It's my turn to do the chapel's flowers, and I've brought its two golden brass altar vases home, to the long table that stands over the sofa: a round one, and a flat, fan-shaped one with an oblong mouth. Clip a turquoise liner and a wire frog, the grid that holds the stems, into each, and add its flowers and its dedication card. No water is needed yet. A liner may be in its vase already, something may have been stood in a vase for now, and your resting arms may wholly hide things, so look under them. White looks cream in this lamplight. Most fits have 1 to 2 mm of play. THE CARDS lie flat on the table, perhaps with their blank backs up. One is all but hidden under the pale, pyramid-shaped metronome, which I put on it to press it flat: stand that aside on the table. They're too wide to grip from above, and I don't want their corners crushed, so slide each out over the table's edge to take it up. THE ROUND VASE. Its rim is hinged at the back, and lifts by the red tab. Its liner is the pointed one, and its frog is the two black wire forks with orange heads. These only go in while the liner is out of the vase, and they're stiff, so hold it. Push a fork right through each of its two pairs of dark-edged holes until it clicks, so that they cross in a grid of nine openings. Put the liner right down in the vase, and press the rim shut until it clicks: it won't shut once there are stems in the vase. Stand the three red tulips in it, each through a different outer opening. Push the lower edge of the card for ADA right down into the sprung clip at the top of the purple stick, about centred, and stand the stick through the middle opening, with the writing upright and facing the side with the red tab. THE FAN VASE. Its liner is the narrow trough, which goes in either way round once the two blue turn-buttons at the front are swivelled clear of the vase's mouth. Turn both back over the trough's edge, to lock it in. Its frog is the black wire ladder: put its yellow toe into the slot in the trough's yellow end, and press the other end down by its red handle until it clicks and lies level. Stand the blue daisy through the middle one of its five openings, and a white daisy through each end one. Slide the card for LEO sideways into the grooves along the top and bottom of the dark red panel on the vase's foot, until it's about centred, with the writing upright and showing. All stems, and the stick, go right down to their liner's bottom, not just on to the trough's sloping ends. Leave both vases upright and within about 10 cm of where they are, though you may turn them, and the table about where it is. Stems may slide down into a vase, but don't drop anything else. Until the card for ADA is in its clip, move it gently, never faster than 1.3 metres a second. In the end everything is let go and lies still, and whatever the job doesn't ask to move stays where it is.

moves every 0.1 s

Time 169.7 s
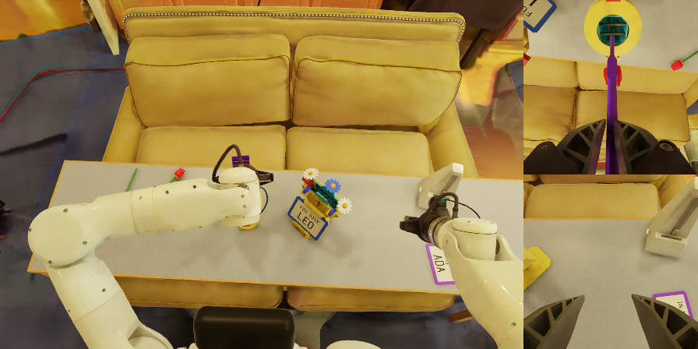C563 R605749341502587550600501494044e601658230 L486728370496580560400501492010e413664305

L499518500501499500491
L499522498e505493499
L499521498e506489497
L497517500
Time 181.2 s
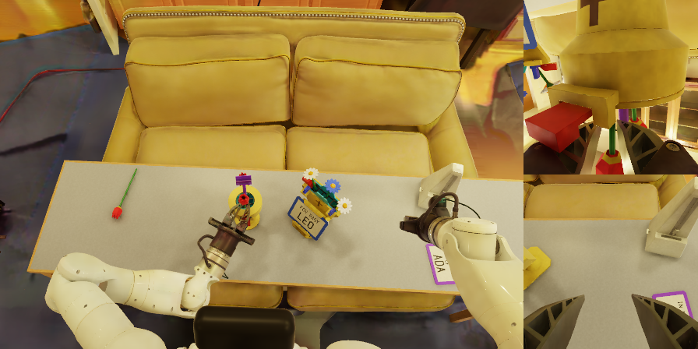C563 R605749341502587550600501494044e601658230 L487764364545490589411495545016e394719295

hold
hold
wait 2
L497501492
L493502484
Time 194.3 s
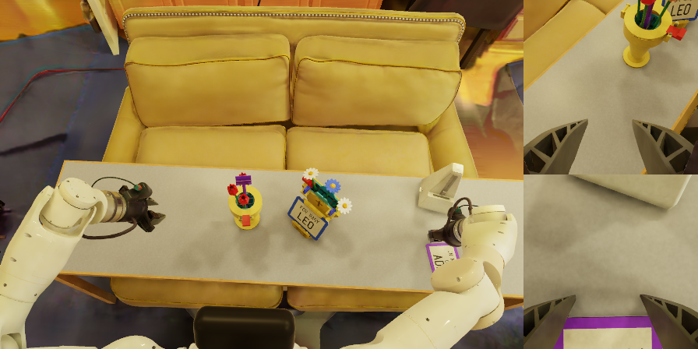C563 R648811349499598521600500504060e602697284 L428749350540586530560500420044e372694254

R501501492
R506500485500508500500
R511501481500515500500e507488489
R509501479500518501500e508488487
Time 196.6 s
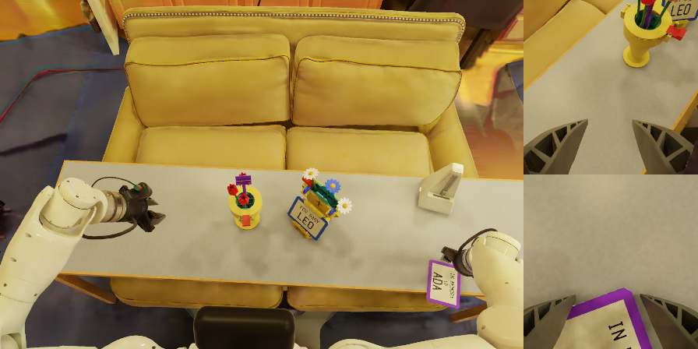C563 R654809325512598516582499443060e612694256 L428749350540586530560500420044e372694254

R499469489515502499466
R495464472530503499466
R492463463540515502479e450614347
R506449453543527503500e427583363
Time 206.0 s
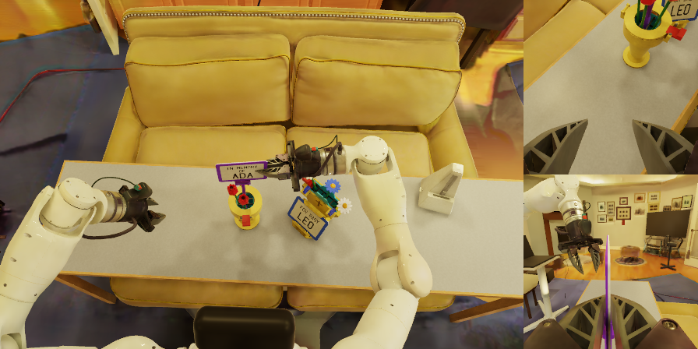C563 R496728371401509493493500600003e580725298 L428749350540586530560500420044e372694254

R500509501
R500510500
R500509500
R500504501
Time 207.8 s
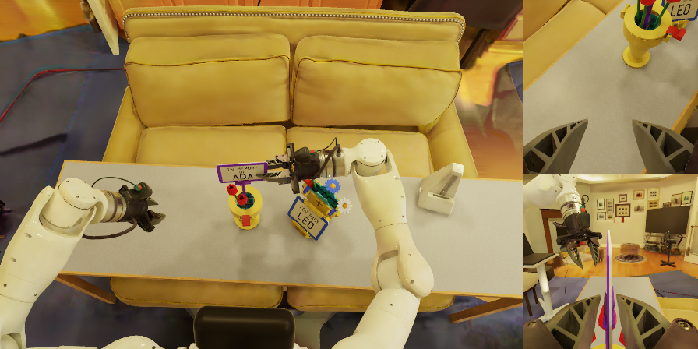C563 R496732371401511493493502600015e580725298 L428749350540586530560500420044e372694254

R500496500
R500496500
R501496500
R500497500
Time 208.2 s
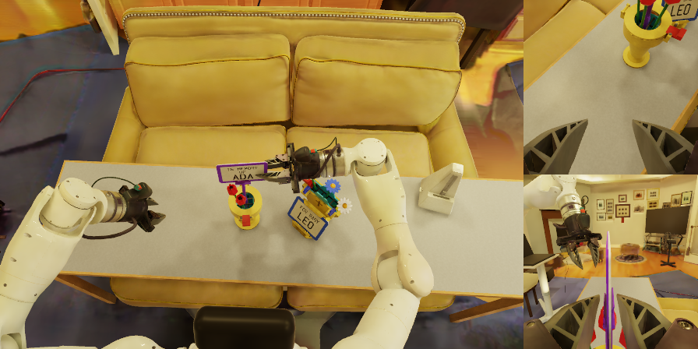C563 R496732371401510493493502600016e581725298 L428749350540586530560500420044e372694254

R509497501
R518497502
R538498504498507497500
R552499503495513494500
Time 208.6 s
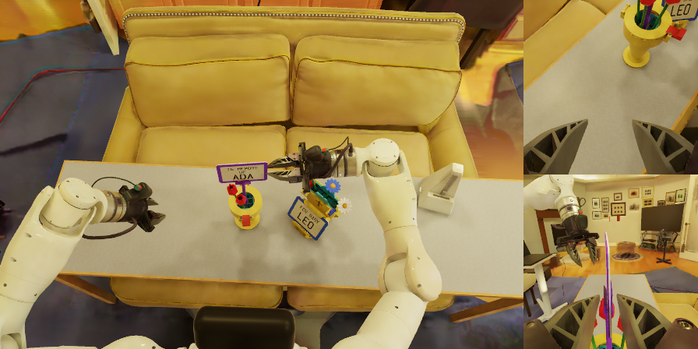C563 R504730372401512496496504600016e584724296 L428749350540586530560500420044e372694254

R562504495491521489528
R563509488488527486528
R564512480488526485515
R562512477489523486500
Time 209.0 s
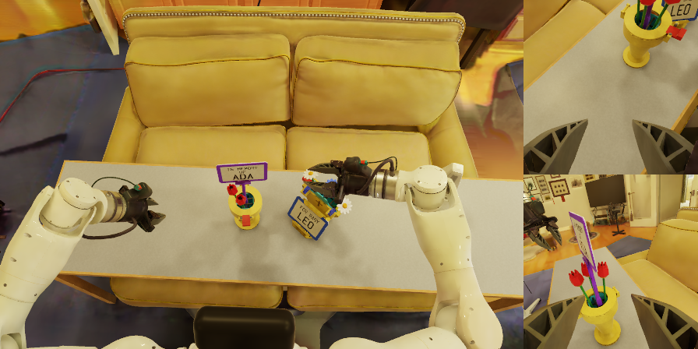C563 R534733367411532531539519590043e607714266 L428749350540586530560500420044e372694254

R563513478489522487500
R563515478489522487500
R563517477489523487500
R563517476489523486500
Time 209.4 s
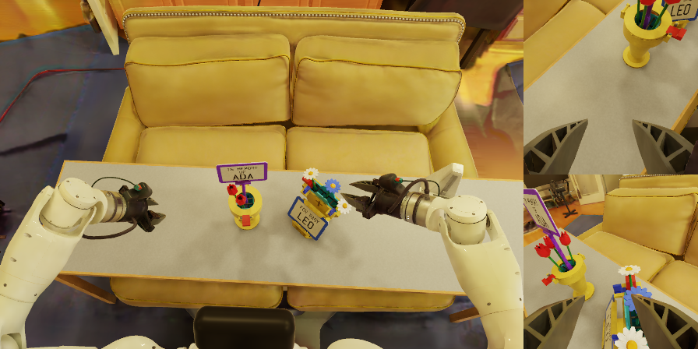C563 R561738358433553552570522568043e613690242 L428749350540586530560500420044e372694254

R564520475488523486500
R564519475487524487500
R564517476487527486500e481457473
R563515477487528485500e482464479
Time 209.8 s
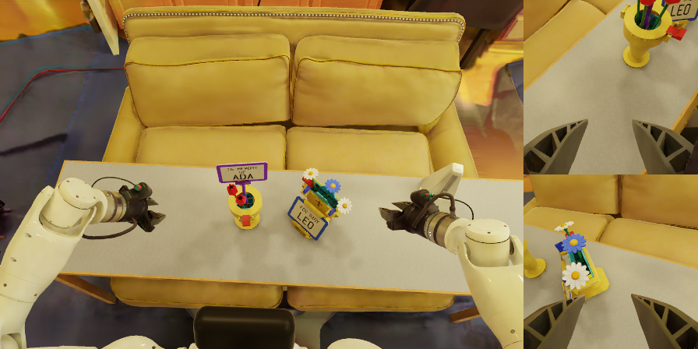C563 R585744350462571560591517537043e607671229 L428749350540586530560500420044e372694254

R552515478486526486500
R542511483487525487500
R525506490491519489500
R514503494494513492500
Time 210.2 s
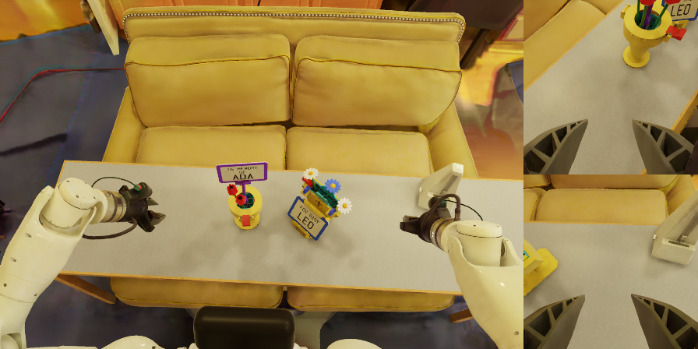C563 R604748342500585552600502497043e603663228 L428749350540586530560500420044e372694254

R505502497497506496500e495487507
Re495490504
hold
hold
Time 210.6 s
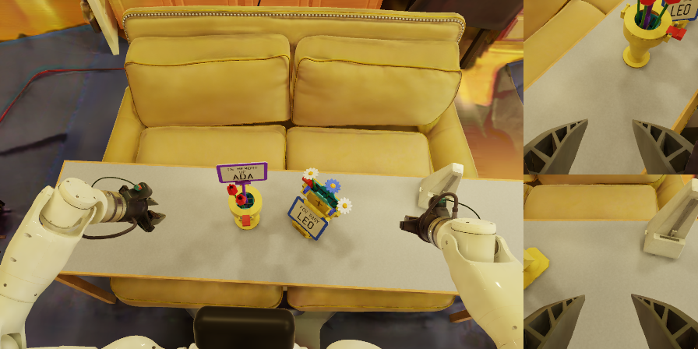C563 R605749341503586550600500494043e602661229 L428749350540586530560500420044e372694254

hold
hold
hold
hold
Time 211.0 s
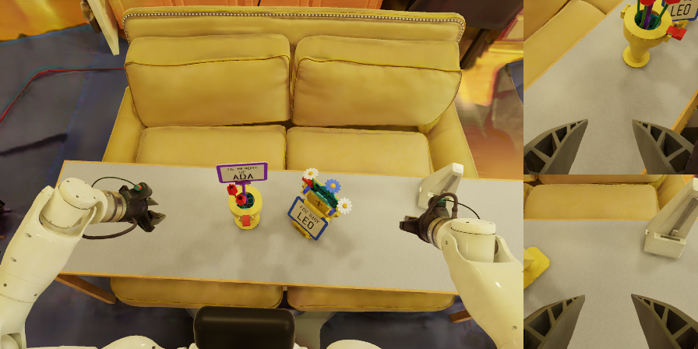C563 R605749341503586550600500494043e602661229 L428749350540586530560500420044e372694254

hold
hold
hold
hold
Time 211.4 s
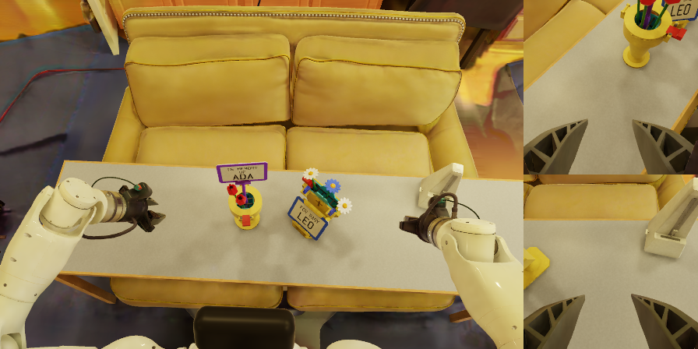C563 R605749341503586550600500494043e602661229 L428749350540586530560500420044e372694254

hold
hold
hold
hold
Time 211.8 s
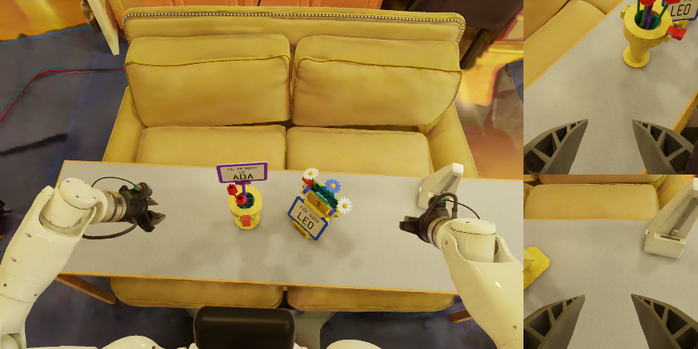C563 R605749341503586550600500494043e602660229 L428749350540586530560500420044e372694254

done
